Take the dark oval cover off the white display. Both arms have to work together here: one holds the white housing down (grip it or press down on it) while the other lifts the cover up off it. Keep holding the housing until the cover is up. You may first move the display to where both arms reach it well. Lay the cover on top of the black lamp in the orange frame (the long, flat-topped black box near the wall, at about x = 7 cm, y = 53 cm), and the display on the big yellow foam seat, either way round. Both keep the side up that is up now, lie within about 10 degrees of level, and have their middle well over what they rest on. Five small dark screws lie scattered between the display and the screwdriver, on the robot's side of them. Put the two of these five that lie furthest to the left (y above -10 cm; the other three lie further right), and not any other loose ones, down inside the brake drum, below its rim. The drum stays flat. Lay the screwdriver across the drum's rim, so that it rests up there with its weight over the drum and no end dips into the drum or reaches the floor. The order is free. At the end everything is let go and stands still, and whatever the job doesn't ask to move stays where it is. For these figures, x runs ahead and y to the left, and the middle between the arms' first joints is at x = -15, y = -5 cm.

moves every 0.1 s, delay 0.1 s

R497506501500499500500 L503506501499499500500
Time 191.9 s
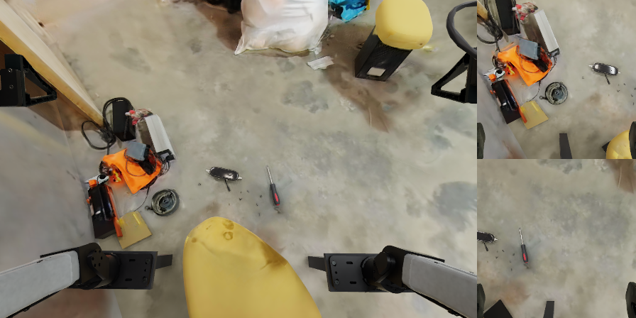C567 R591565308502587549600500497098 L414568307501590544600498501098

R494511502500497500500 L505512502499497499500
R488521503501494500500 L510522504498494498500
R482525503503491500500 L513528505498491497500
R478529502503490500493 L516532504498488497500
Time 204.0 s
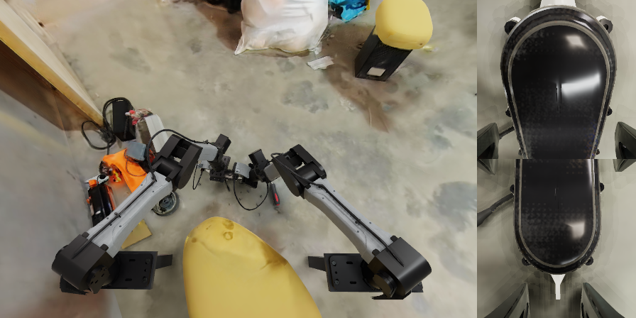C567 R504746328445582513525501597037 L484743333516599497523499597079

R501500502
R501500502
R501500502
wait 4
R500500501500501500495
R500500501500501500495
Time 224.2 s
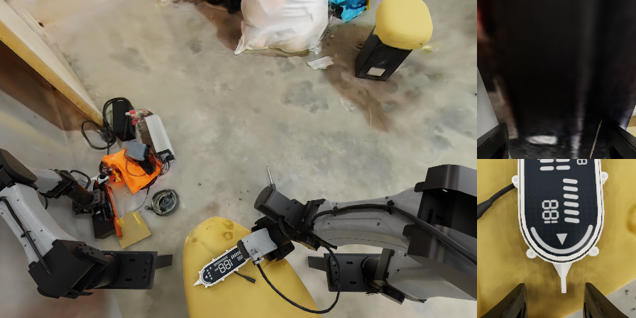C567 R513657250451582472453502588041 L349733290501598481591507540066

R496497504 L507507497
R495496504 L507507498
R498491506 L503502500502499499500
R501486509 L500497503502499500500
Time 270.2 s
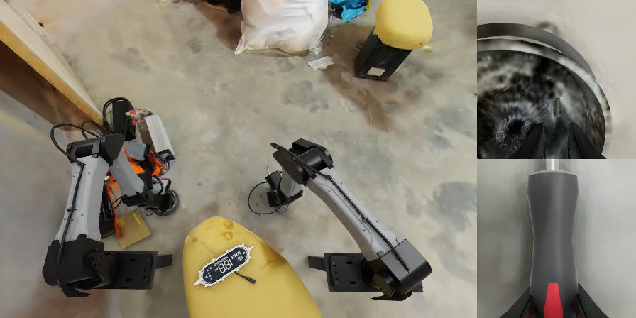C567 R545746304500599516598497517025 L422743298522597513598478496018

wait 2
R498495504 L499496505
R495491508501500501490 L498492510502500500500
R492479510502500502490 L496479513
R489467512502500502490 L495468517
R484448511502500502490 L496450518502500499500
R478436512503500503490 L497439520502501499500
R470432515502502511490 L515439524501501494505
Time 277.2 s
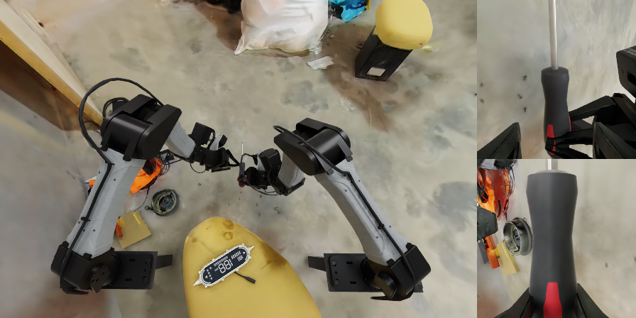C567 R504702314431571517571570495025 L498694324574567499567426499050

L513515497
L506509501
L505507503
L505507503
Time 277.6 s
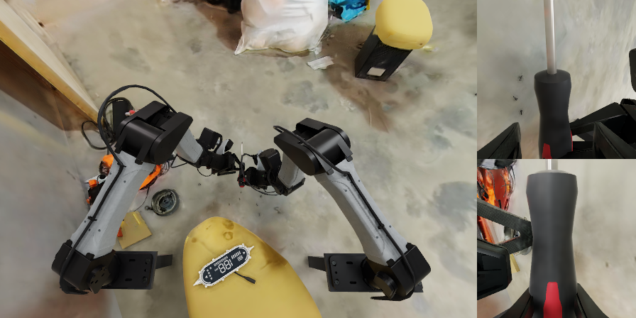C567 R503702314431570517571570495025 L502698322574567498567426500050

L504507502
L503507500
L503507502
L504507503
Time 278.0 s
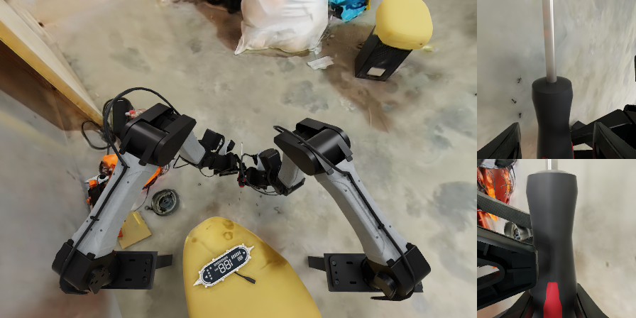C567 R503702314431570517571570495025 L504700322574567498567426500050

L505507503
L505507502
L503506502
L501504502
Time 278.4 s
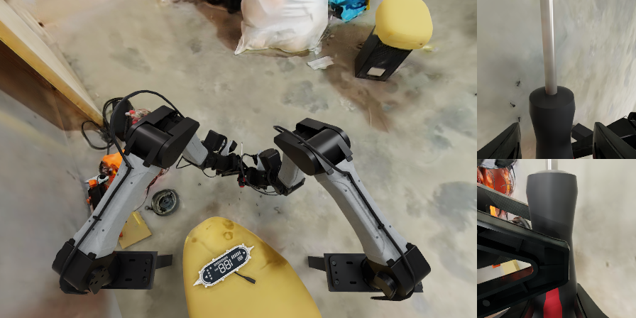C567 R503702314431570517571570495025 L506702322574567498567426500050

L499503502
L499502503
L499502503
L499501502
L498501502
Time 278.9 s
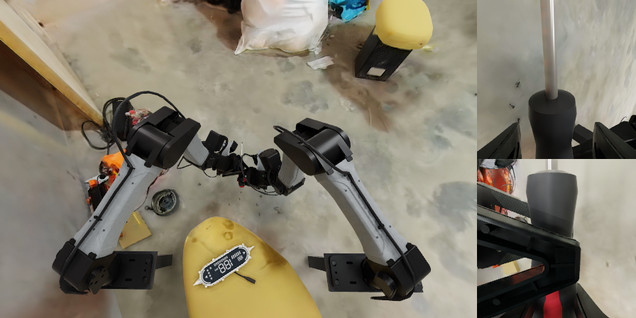C567 R503702314431570517571570495025 L506703323574567499567426500050

L498501502
L498501502
L498502502
L498501502
L498501502
L498502502
L498501502
L498501502
L498501502
L498502501
L498501502
L498501501
L499501501501499501491
L499501501501499501491
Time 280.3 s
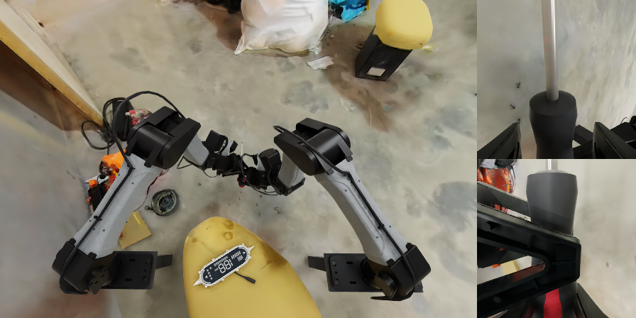C567 R503702314431570517571570495025 L506703323574567499567426500048

L498501500500499501482
L498501499500500501482
L498501499500500501482
L499500499500500501483
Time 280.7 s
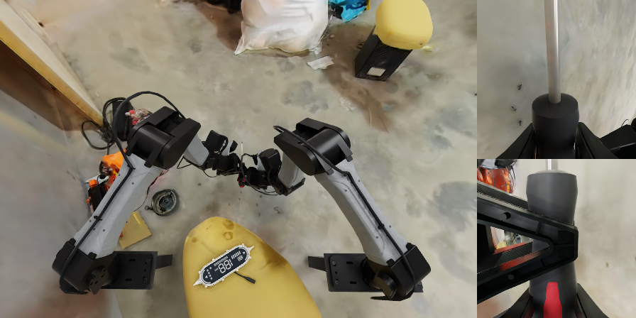C567 R503702314431570517571570495025 L506703323574568500568426500027

L499500499500500501483
L499500499500500500491
L499500499500500500491
L499500499499500501491
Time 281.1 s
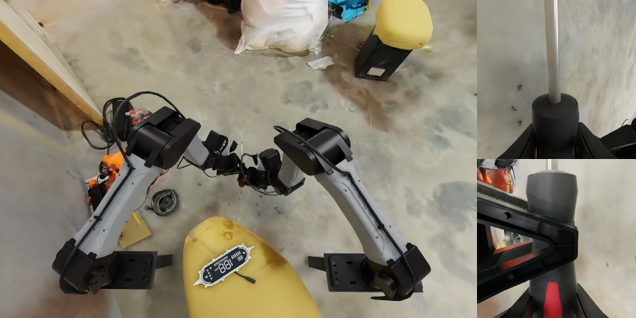C567 R503702314431570517571570495025 L506703323574568500568426500026

hold
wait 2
R500500500500500500530
R500500500500500500530
R500500500500500500518
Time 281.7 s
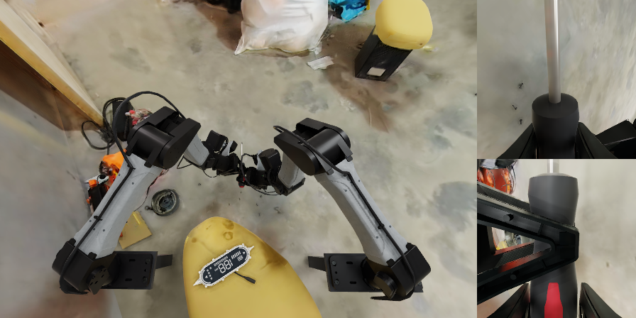C567 R503702314431570517571571495044 L506703323573568499568427501026

hold
L501498501
hold
R505496499
R510491498
R519483495
R526474494
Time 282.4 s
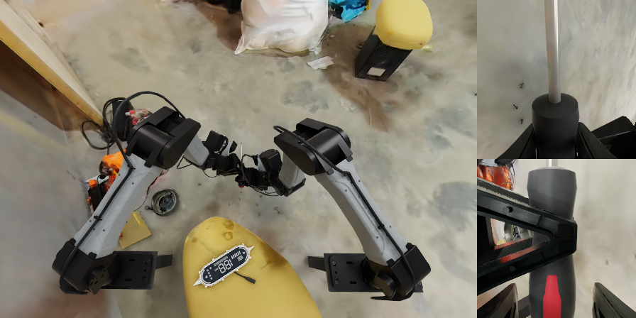C567 R505702312431571516571570495053 L506703323573568499568427501026

R531467499502501498500 L496494501
R533466500503500495500 L491489501
R523476500502500496500 L491489501
R527480499503499492510 L486481502
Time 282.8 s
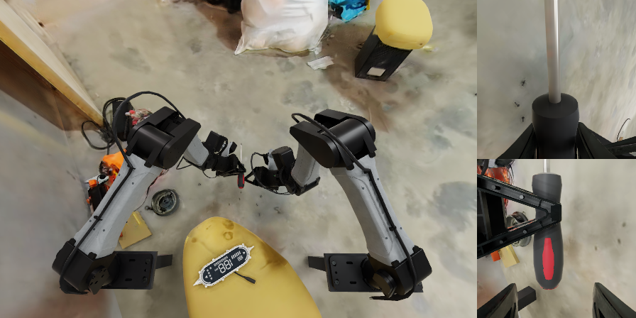C567 R514693311433572517573568494053 L505704321572569498569428502026

R534483496502500487510 L481471508503500498490
R535483498503500486505 L481468511504500497490
R537480505506501485508 L477471512505501499490
R542481503505501482508 L473478506505502502490
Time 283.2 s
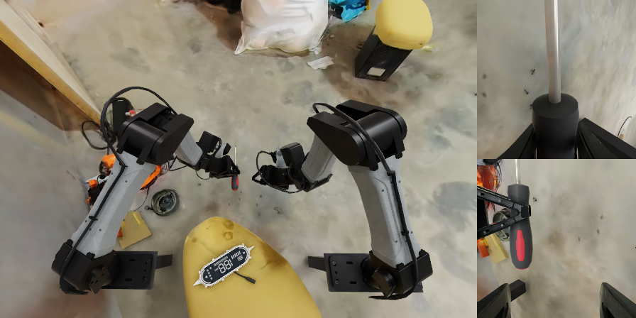C567 R522688309440579515579561495064 L499702320571571497571429503026

R542484501504501482500 L471483502504503503490
R542484503505501482508 L467490501505503505490
R542485501505501481508 L463495501506503508490
R545485499504501480500 L459498500506503510490
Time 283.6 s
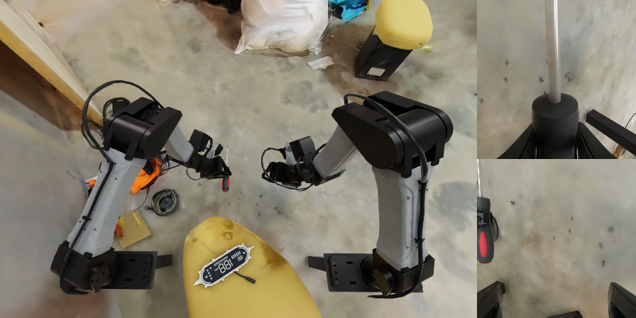C567 R532682310454587517588548496075 L489701317567574495575433503026

R534489500504501485500 L470496503506503508490
R534489501504501485508 L469497504507503508490
R538489496502501483508 L466497502507504509490
R544486495502502481500 L457500499506503511490
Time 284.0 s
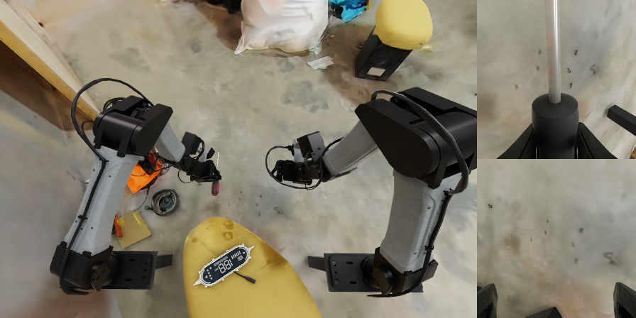C567 R541677310466592519594535498083 L479703314559580493581441500026

R535489499503501485500 L466498502505502509490
R534490499503501485507 L466499502505503509490
R536490495501501484507 L464500501505504510490
R540487494501502482500 L456502498505504512490
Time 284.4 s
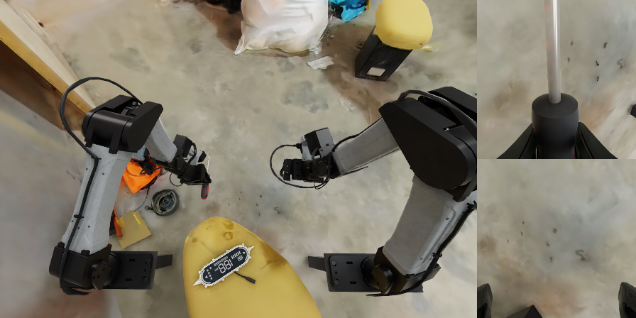C567 R550674310478595521597523498090 L468706311551586493586449497026

R533490497502502486500 L464500500505503510490
R530492496502502487505 L464501499504503510490
R530494492500502487505 L462502497504503511490
R531492491500502487500 L455505493503503513490
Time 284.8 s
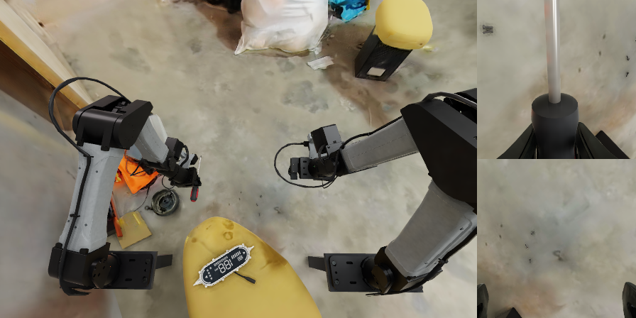C567 R557670310489597523599512498095 L458709309542591494590458494026

R526493494501502489500 L463503494502503511490
R522495494500501491500 L462505493502503511490
R520497492499501492500 L460507491502504512490
R520497492499502492500 L452510485501503514490
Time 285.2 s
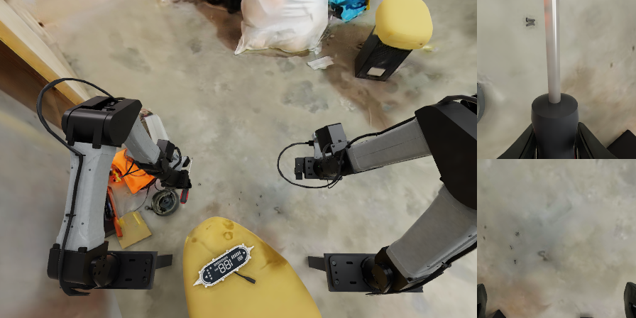C567 R562668310496597525600504499096 L447711308532594495594467492026

R517497493499502493500 L462508487500503511490
R514498492499502494500 L461511484499503512490
R512499492499502495500 L459513480499504513490
R511499492499502496500 L452516476498503514490
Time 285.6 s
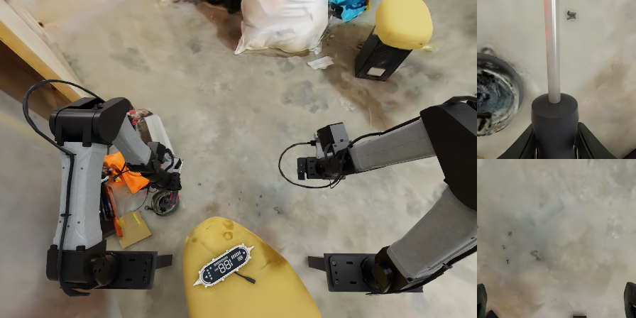C567 R564667310499597525600501499096 L436713307522597496597477489026

R510499492499502496500 L462513477497503511490
R510500492499502497500 L463513478497503512490
R510500492499502497500 L461514479498504512490
R510500492498502497500 L466513479498503511490
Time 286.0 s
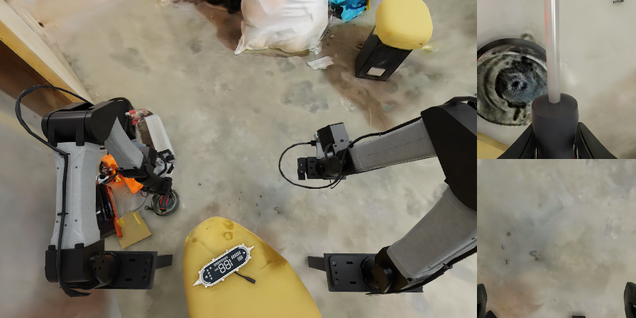C567 R564667310500597525600501499096 L426716304512599496598487487026

R509499493499502497500 L470516478497502509490
R509499494499502497500 L476519481497502508490
R509499494499502497500 L481525483497502506490
R509499494499502497500 L485526489498501506490
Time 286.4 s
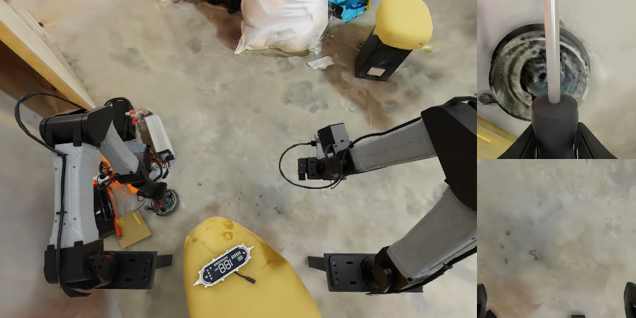C567 R564667310500597525600501499096 L418721300505600495599494486026

R509499494499502497500 L489518494499501504490
R509499494499502497500 L491515495499500503490
R507500494499502497500 L492514495
R505500496 L493515494
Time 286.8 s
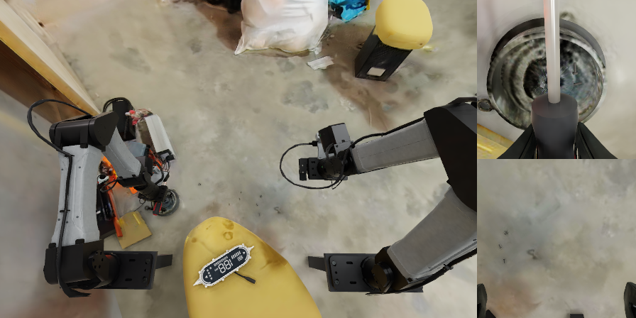C567 R565667309501597524600499498096 L417727299503600495599496484026

R503501497 L493513492
R502500498 L493509493
R501500498 L493509494
R501500498 L493509495
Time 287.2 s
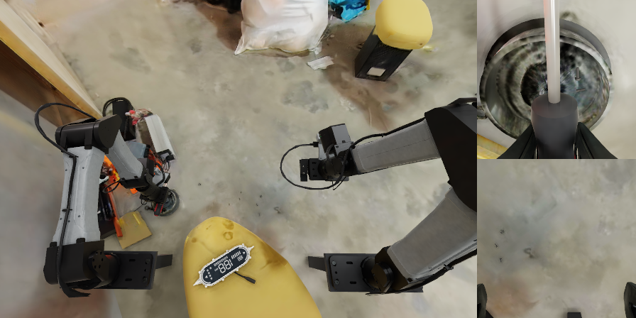C567 R566667309502597524600498498096 L417731299503600495599496484026

R501500498 L493511494
R501500498 L494511493
R501501498 L493508493
L494505493
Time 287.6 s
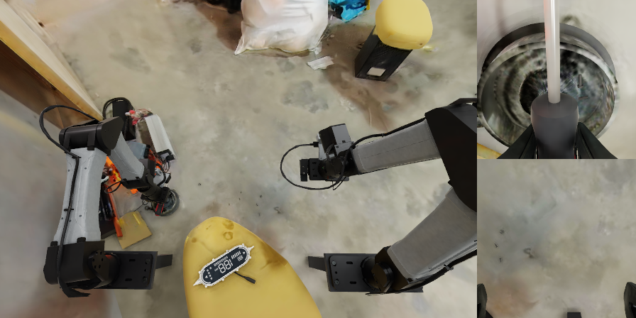C567 R566667309503597524600498498096 L417733299503600495599496484026

L493503494
L493503494
L493502493
L493502493
L494503493
L494502493
L494502493
L494502493
L494502493
L494502493
L494502493
L496502493
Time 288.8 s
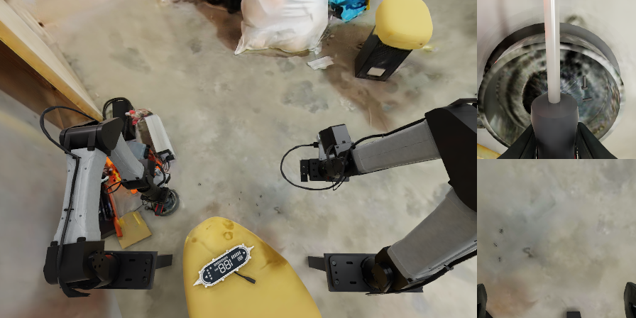C567 R566667308503597524600497498096 L416734299502600495599497485026

L498501495
L500500496
L500500496
L500500496
L500500497
L500500497
L500500496
L500500496
L500500496
L500500496
L500500496
L500504496
L500507498
L500507497
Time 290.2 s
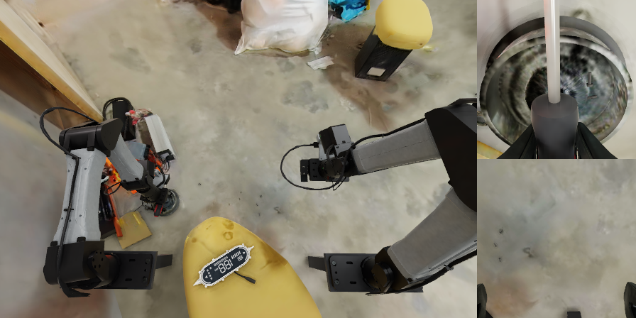C567 R566667308503597524600498498096 L415735298501600494599498485026

L499507501
L499507505
L499507505
L499508503
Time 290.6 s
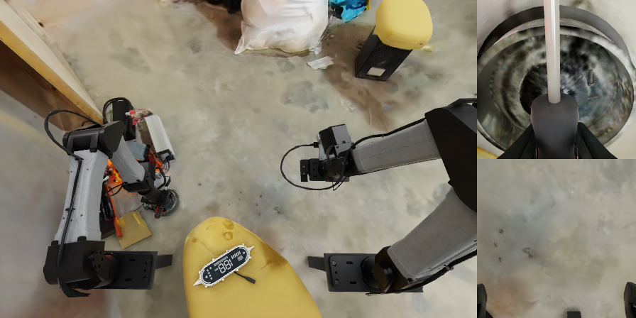C567 R566667308503597524600498498096 L415737297501600494599498485026

L499505502
L499503503
L499501504
L499500505
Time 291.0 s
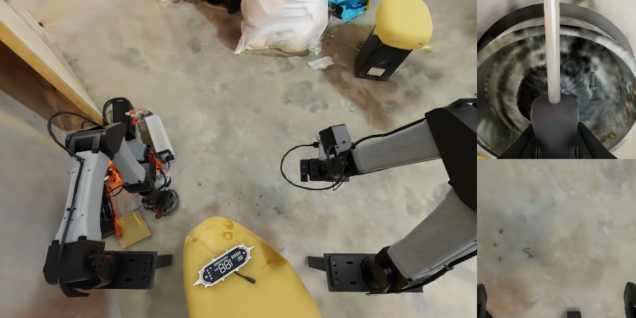C567 R566667308503597524600498498096 L415739297501600493599498485026

L499500504
L499500504
L499500504
L499500504
L499500503
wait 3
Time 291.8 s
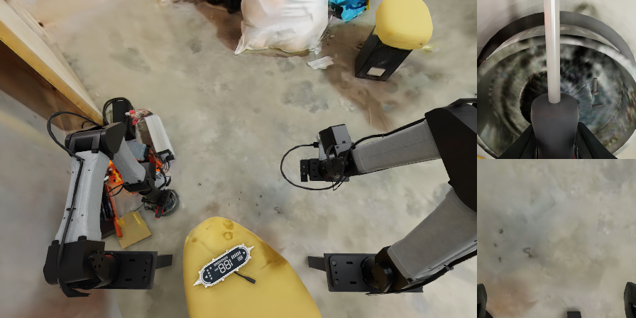C567 R566667308503597524600498498096 L415739298501600494599498485026

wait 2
L500500500500500500526
L500500500500500500526
L500500500500500500516
hold
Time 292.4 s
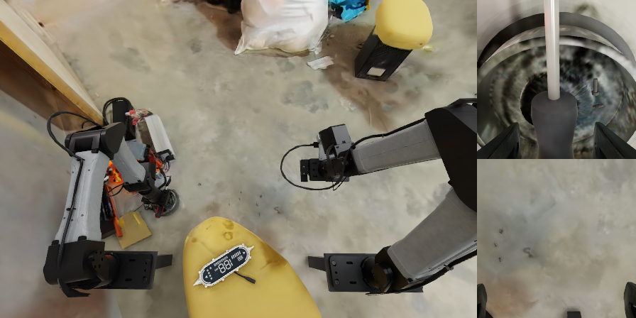C567 R566667308503597524600498498096 L415739298501600494599498485051

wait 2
L500496505501500500500
L499492509502500501500
L499480512
L499468515
L499451517503500500500
L499440517504500500500
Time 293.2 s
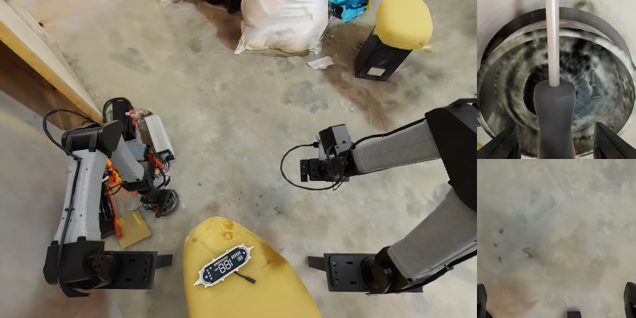C567 R566667308503597524600498498096 L415734298501600493599498485051

L497433514507498500511
L495430512510496499511
L491430510513494499519
L488430514517493498514
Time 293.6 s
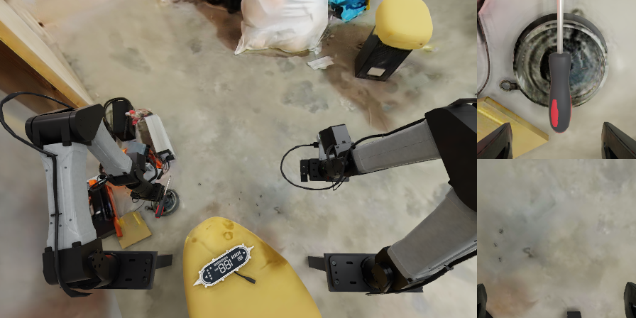C567 R566667308503597524600498498096 L413714299500600498599499487065

L490433516517494497519
L492436514517495497513
L495446513515496497513
L496453512514497497508
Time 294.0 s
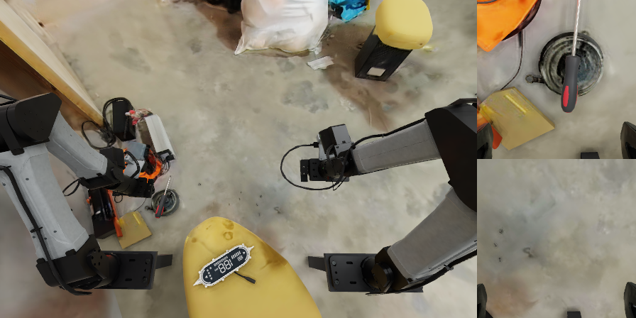C567 R566667308503597524600498498096 L409694301500599513600501495089

L498465510511498497507
L500473507509499497500
L503483505506500497500
L504488504504500498500
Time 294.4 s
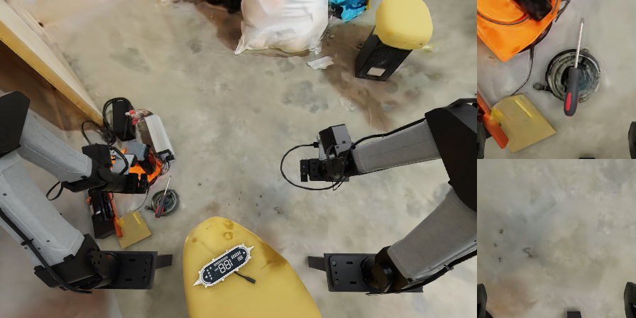C567 R566667308503597524600498498096 L407684303500597522600500499097

L504491504503501498500
L504491504503500498500
L504492504503500498500
L504492504503500498500
L504492504503501498500
L504492504503501498500
L504492504503500498500
L503492504503500498500
L503492504503500498500
L503492504503500499500
L503492504503500498500
L503492504503500498500
L503492504503500499500
L503492504503500499500
L503492504503500499500
L503492504503501499500
L503492504503501499500
L503493504503501499500
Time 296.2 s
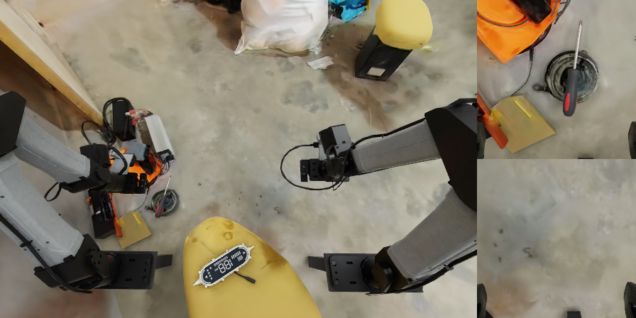C567 R566667308503597524600498498096 L407683303500597523600500499097

L504495503
L503495503
L503495504
L503495504
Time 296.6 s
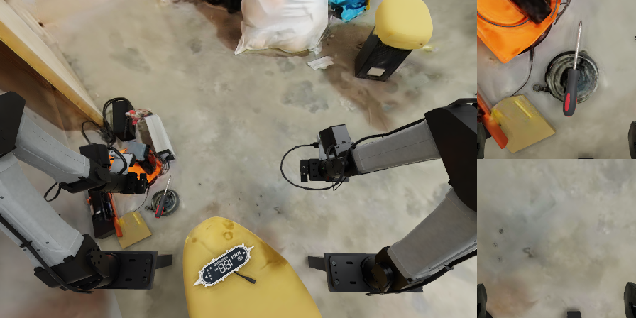C567 R566667308503597524600498498096 L407683303500597523600500499097

L503495504
L503495504
L503495504
L503495504
L502497503
L502498502
L501499501
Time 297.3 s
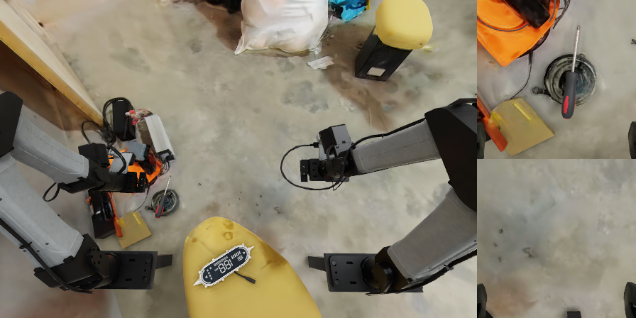C567 R566667308503597524600498498096 L407682304501597525600499498097

hold
hold
hold
hold
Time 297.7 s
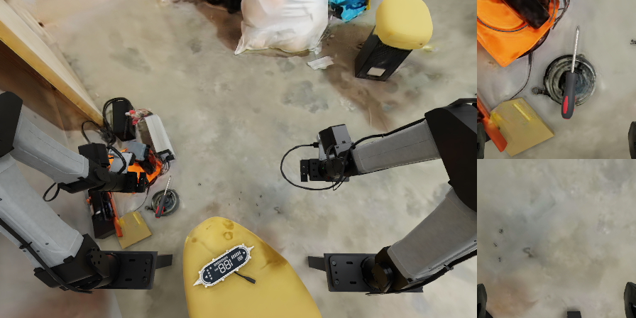C567 R566667308503597524600498498096 L407682304501597525600499498097

done
